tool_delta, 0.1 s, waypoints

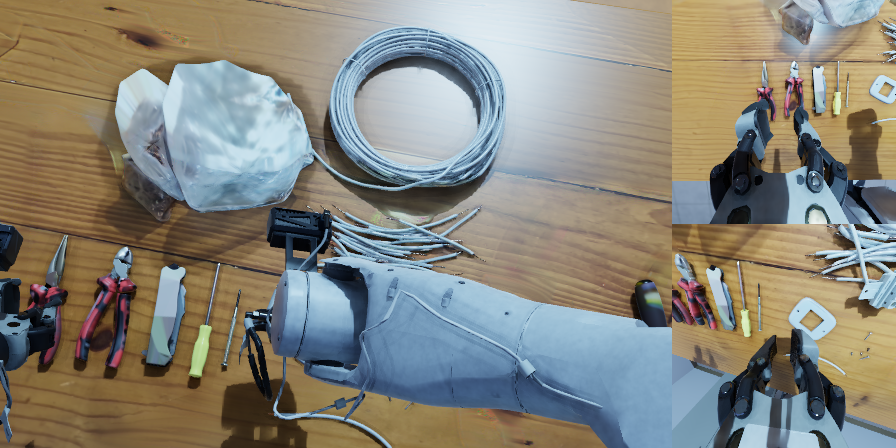R -56 939 211, -22 95 21, 97 23 -5, 18. L -328 858 213, 9 81 58, 99 1 -16, 31. Camera 1029, 0 94 34, 100 0 0

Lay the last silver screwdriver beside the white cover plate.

R504524490501501502501 L500500501499499500501
